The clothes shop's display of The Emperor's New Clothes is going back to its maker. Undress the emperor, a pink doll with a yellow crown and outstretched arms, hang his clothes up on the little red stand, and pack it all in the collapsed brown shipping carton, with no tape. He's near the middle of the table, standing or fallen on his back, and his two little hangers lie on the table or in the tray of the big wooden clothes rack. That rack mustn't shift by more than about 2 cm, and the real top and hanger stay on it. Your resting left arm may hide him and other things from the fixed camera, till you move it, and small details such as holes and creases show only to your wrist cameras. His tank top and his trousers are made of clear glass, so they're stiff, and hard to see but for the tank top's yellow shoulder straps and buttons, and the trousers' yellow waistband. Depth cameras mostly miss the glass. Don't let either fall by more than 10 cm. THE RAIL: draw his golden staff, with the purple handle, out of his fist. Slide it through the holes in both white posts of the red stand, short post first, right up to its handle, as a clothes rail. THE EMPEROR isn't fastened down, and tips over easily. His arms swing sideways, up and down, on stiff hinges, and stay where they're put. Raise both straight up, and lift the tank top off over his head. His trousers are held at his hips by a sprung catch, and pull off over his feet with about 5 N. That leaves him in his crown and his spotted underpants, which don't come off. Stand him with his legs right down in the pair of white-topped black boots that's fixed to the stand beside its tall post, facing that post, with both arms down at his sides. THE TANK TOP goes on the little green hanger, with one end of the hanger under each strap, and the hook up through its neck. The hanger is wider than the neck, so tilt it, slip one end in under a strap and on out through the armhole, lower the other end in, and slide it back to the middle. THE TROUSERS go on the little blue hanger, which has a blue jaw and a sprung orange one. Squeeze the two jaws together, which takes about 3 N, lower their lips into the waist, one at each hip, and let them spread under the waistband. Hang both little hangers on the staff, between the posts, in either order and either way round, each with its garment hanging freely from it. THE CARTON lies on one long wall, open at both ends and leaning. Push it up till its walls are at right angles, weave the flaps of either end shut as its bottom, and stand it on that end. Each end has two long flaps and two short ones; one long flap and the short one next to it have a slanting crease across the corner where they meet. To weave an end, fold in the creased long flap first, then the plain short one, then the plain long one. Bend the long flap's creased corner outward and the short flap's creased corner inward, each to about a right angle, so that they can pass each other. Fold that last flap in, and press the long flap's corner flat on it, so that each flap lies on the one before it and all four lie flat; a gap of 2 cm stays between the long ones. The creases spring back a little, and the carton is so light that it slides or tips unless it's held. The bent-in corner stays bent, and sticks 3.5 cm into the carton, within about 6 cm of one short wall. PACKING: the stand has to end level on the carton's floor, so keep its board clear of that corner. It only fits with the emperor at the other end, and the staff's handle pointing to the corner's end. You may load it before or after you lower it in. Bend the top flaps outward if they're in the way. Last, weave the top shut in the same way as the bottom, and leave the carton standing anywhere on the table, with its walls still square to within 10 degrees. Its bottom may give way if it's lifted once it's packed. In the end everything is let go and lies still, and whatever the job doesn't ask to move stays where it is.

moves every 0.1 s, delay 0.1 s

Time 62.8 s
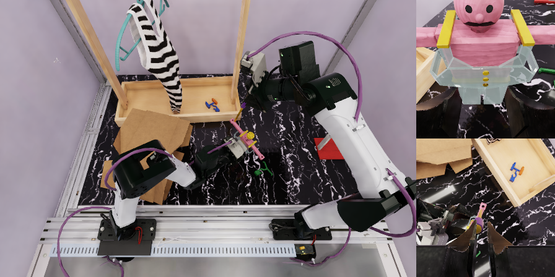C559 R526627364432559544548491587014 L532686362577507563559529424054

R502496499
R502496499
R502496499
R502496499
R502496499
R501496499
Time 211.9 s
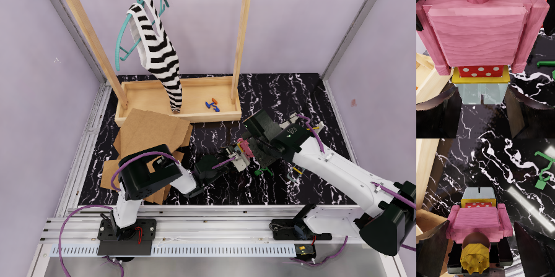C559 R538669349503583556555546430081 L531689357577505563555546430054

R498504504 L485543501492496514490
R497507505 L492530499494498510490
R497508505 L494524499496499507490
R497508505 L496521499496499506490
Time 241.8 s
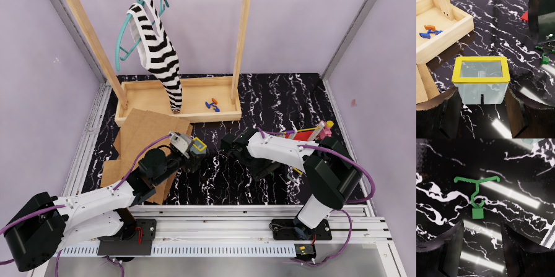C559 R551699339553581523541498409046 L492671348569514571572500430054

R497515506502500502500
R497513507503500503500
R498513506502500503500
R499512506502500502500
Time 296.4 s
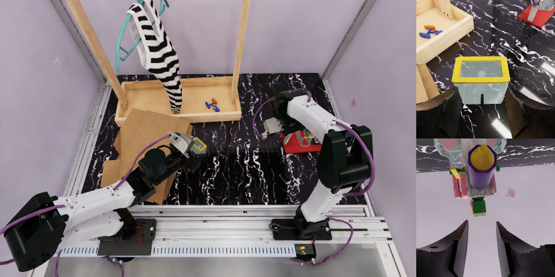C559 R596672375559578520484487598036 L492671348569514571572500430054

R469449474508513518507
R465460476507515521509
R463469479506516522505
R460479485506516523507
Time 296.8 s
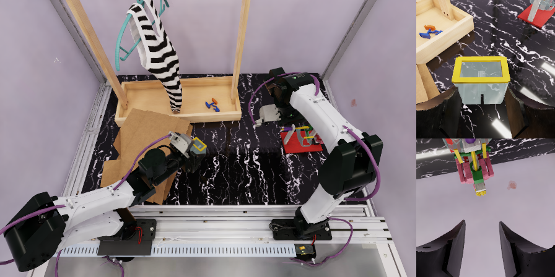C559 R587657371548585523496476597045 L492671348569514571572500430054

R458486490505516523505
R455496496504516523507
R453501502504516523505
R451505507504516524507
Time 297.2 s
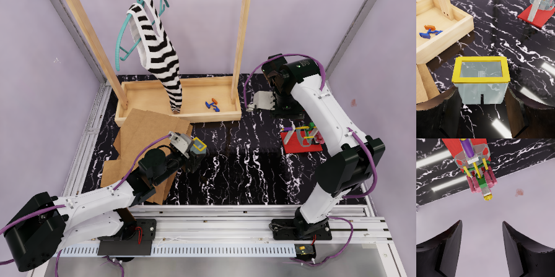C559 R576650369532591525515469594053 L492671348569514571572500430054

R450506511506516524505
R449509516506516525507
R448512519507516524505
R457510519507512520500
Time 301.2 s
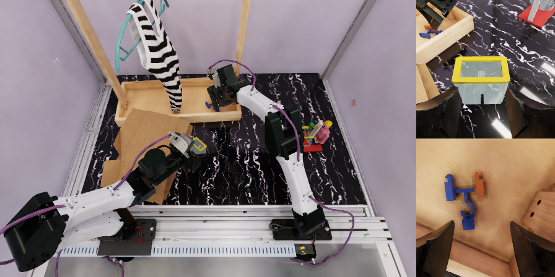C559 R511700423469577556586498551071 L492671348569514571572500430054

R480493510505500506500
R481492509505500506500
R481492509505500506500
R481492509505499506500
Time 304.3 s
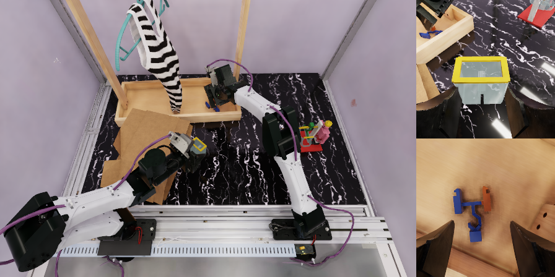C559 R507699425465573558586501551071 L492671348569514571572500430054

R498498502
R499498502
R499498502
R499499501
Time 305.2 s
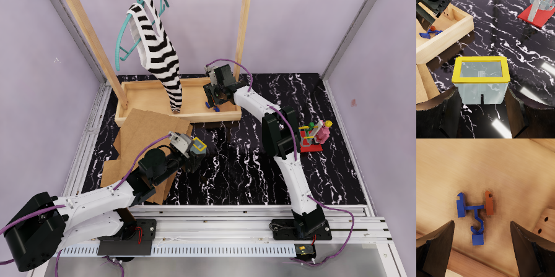C559 R506698426464572559586501551071 L492671348569514571572500430054

R496508501500496499500
R495506502501495500500
R496506502501495499500
R496506501501495499500
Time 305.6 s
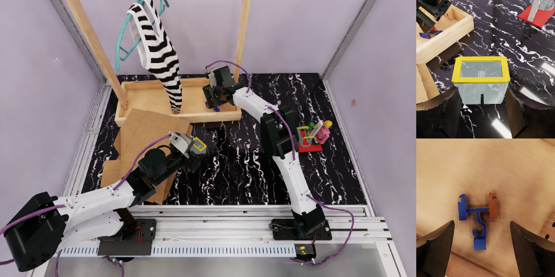C559 R504701426462572557585503553071 L492671348569514571572500430054

R496505501502495499500
R497501502502495499500
R498499502503496499500
R499500501502496499500
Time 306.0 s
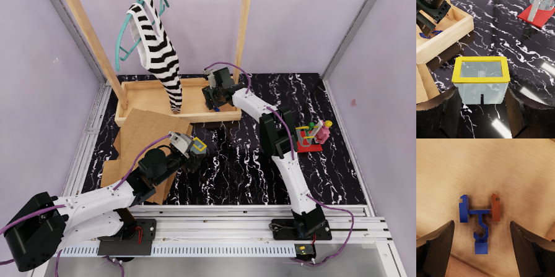C559 R503703426461573556584503554071 L492671348569514571572500430054

R499500501502497498500
R500501500501497498500
R500501500501497498500
R501501500501498498500
R501500500501498498500
R500500500501498498500
R500500500501498498500
R499502503502497498500
R499505505502497498500
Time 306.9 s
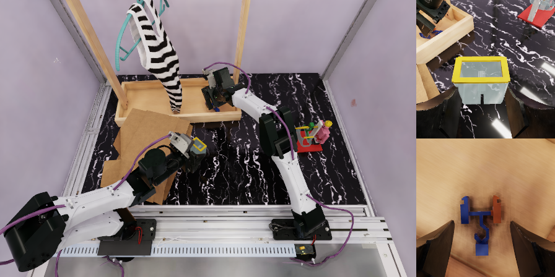C559 R503703426460572557583503555071 L492671348569514571572500430054

R498507506502497497500
R498506505501497497500
R498505505502497497500
R499505504501496497500
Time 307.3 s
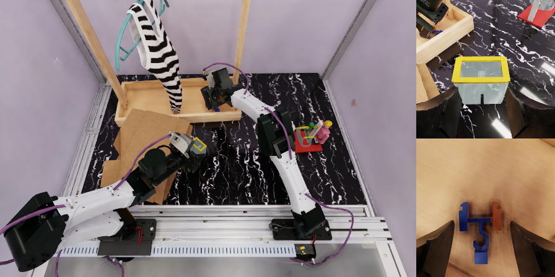C559 R502705428459571557583502556071 L492671348569514571572500430054

R500505503501496496500
R501505502500497496500
R503506498499497496500
R504505495499498496500
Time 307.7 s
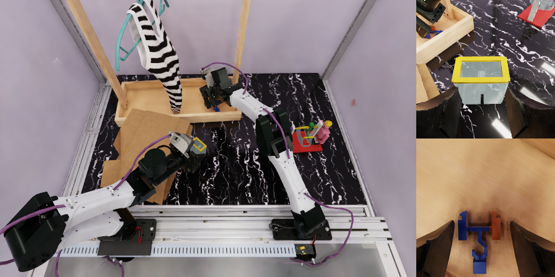C559 R501705430459570558582501557071 L492671348569514571572500430054

R504504495499498497500
R504504495499498497500
R504504495499498497500
R504504495499498497500
R504504495499498497500
R504504495499498497500
R504503496499498497500
R503501496
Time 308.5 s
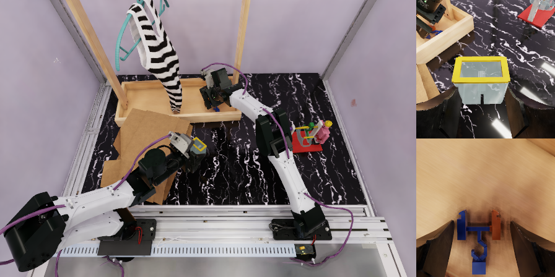C559 R501706430459571558582500558071 L492671348569514571572500430054

R502500497
R502500497
R502500497
R502500497
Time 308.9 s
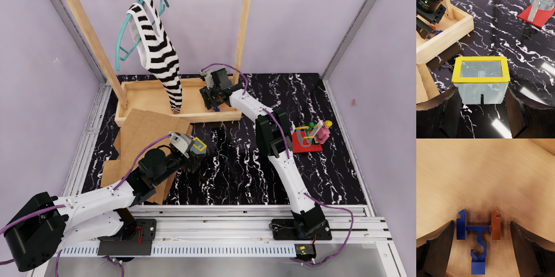C559 R501706430459571557581499559071 L492671348569514571572500430054

R502500497
R502500497
R502500497
R502500497
R502500497
R502500497
R502500497
R502500497
R502500497
R502500497
R502499497
R502499497498501500500
R502499497
R502499497
R502499497
R502499497
R502499497
R502499497
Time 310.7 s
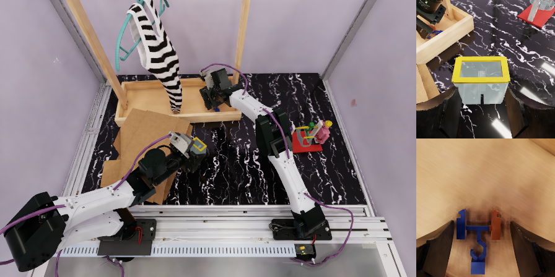C559 R501706430459571557581499559071 L492671348569514571572500430054

R502499497
R501499498
R501500498
hold
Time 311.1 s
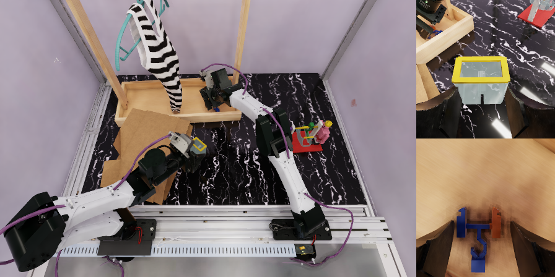C559 R501706429460572557581499559071 L492671348569514571572500430054

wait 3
R501499499499501500460
R501499500499501500460
R500499500499501501460
R499499500500500501460
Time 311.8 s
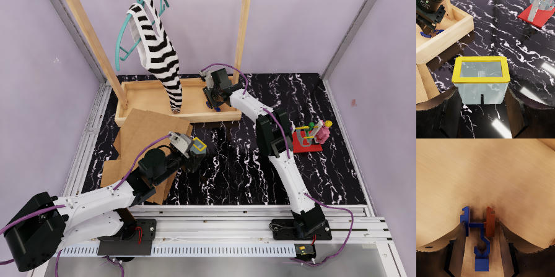C559 R502706429460572556581499559041 L492671348569514571572500430054

R499499501500500501460
R499499501500500501460
R500491499
R501482498
R502470496
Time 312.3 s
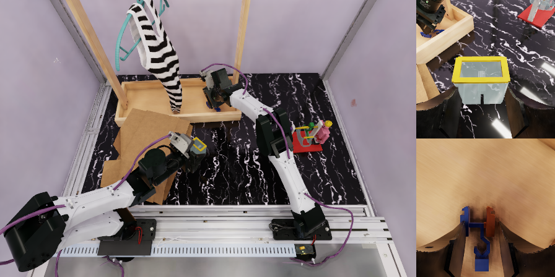C559 R502706428461573556581499559041 L492671348569514571572500430054

R503457496
R501454500503500503490
R498452505505500504490
R496458510507500505490
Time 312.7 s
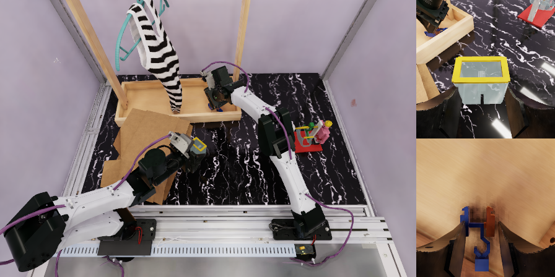C559 R504704424463577551581500559041 L492671348569514571572500430054

R495465513508500505490
R494470514508500505490
R494470514508501505490
R493470515508500505490
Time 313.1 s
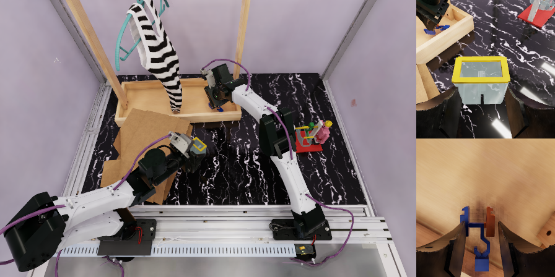C559 R505701423463578550581500559041 L492671348569514571572500430054

R493470515509500505490
R493469516509500505490
R493469517510500505490
R493469517510500505490
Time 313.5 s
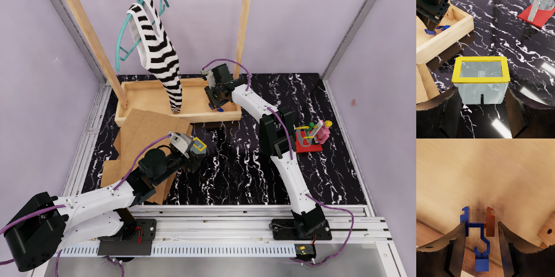C559 R505701422463579550581501559041 L492671348569514571572500430054

R493469517510500505490
R493469517510500505490
R493469517510500505490
R493470517509500505490
R494472516509500505490
R495480511507500504490
R497491506504500502490
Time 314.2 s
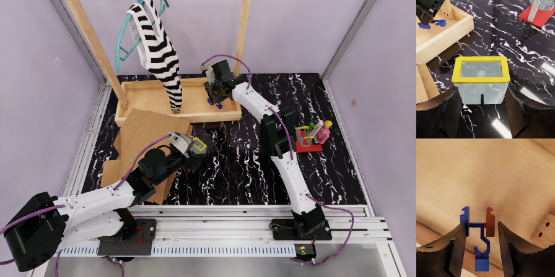C559 R503695425461574554581500559041 L492671348569514571572500430054

R498498503
R499504502
R500505502
R500505502
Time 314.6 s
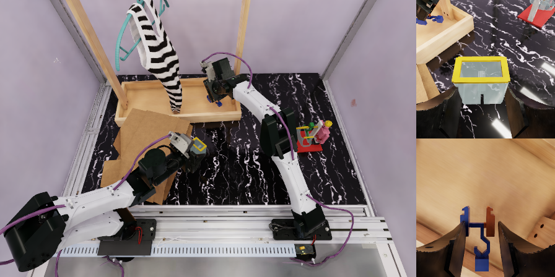C559 R503692426460572556581499559041 L492671348569514571572500430054

R500505501
R500505501
R500505501
R500505502
R500505501
R503503495498501501490 L508501500500503500490
R506500488497502501490 L516503500500505500490
R513495476494505502490 L530506499501510499490
R516489467493506503490 L542503498502514498490
R518486466493507504490 L549495498504516495490
R518485466492509505490 L552490497506518493490
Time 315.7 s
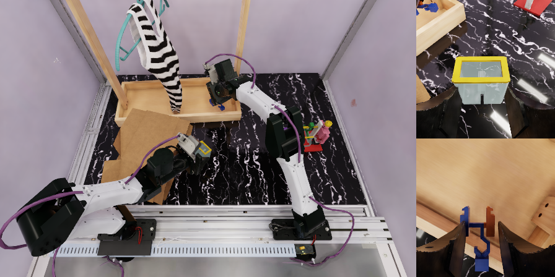C559 R507690418462576553583503556041 L498679348572521566567499426054

R519490466491509505490 L553490496507518491490
R522496463488510505490 L553495493507519492490
R519505471489508503490 L542493493506515493490
R519506469487509503490 L538493492506514493490
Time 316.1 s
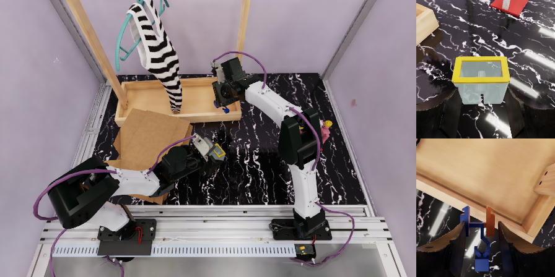C559 R511682409461576552586509550041 L509683347581519556557498418054

R520507464485510503490 L536493492507514492490
R523508455481511503490 L539499490506515493490
R520508463484509502490 L532500491505513494490
R520505463484510502490 L527498490505512494490
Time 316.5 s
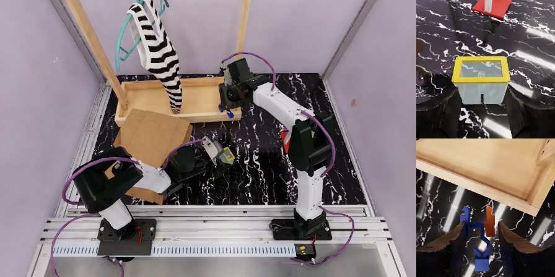C559 R515678400462578549589517542041 L519687346587516546547497412054

R520507460482511503490 L525495491506511494490
R522511455479511502490 L526497491506511494490
R524509452478513503490 L522499491505509495490
R524506451477513503490 L518497492504508496490
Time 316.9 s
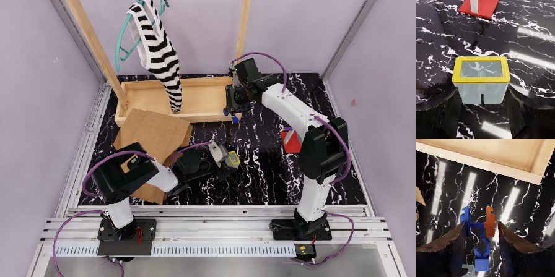C559 R520673390462582544592526531041 L525691343592514538539497408054

R521509454478512503490 L514493494504506496490
R520509453477513503490 L512490496504505496490
R520510451475514504490 L510491497504504496490
R518513457477512503490 L508493497503504497490
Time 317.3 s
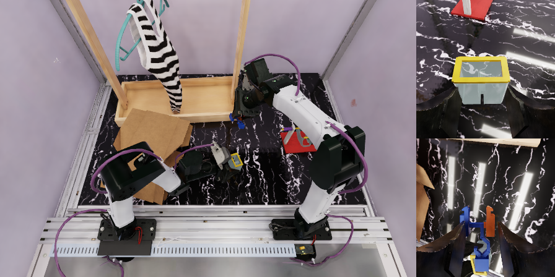C559 R526668379462585538593534516041 L527691342593512535535497406054

R518511455475513503490 L508494497503503498490
R518510454474514504490 L507494497503503498490
R518510449470516505490 L507494498503503498490
R519509447469517505490 L507494498503503498490
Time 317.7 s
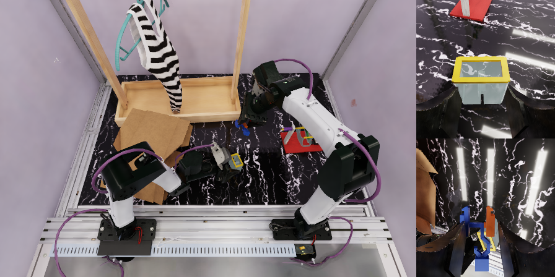C559 R530665369461587529591541500041 L528691342593511534534498406054

R516508449468518506490 L507494498502503498490
R514509450468518506490 L507495498502503498490
R511511452467518507490 L507495498502502499490
R510511454467517507490 L507495498502502499490
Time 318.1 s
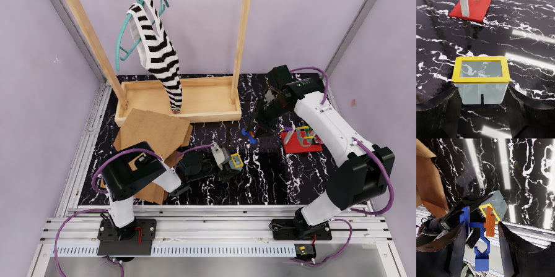C559 R535663357458589518586545476041 L528691342594511534534498406054

R507511458467517507490 L507495499502502499490
R505510460467517507490 L506495499502502499490
R503511463467518507490 L506495499502502499490
R501511465466518508490 L506496499502502499490
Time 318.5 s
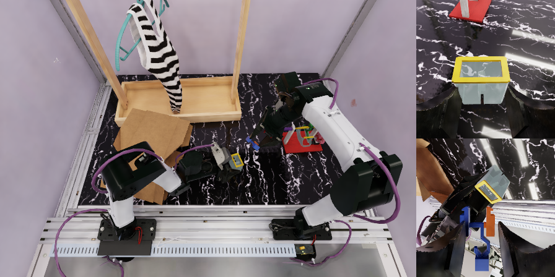C559 R538662350454588508578545457041 L528691342594511534534498406054

R499511469466518508490 L506496499502502499490
R497511472466518509490 L506496499502502499490
R495512475467518509490 L506496499502502499490
R494512477467518509490 L506496498502502499490
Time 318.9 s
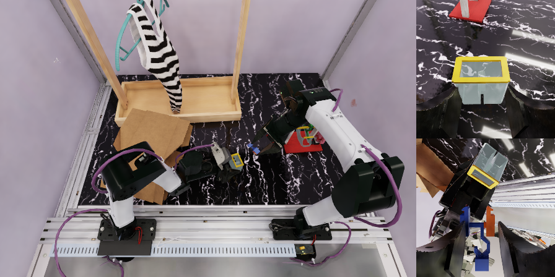C559 R538663343447585497564538433041 L528691342594511534534498406054

R491512482467518509490 L505496498
R489512486467518509490 L503498498
R487514491468517509490 L502499498
R486516496471515508490 L502499499
